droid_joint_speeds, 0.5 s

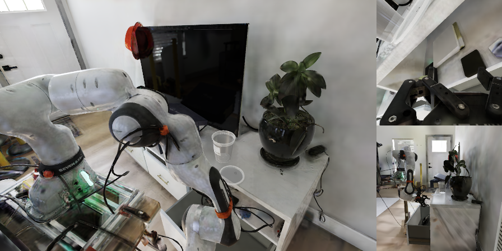R joints -68 83 -8 -88 104 103 61, 326 -451 412, 94 5 -34, -22 -66 -72, 77. Camera -203 -629 1168, 73 45 -52, 48 -88 -9

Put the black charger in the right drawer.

[0.17, 0.03, 0.03, 0.04, 0.33, 0.33, -0.67, 0.14]
